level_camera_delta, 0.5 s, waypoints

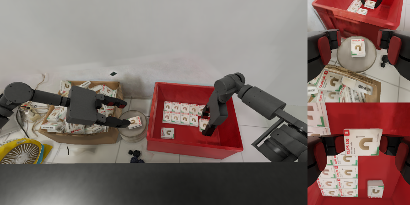R 337 912 440, -3 100 1, -13 1 -99, 59. L -168 713 411, 72 67 18, 20 4 -98, 106. Base. Camera 968, -1 83 57, 100 1 0

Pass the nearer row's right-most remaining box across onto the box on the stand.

R348414490491562523489 L500500500500500500499 B500500500
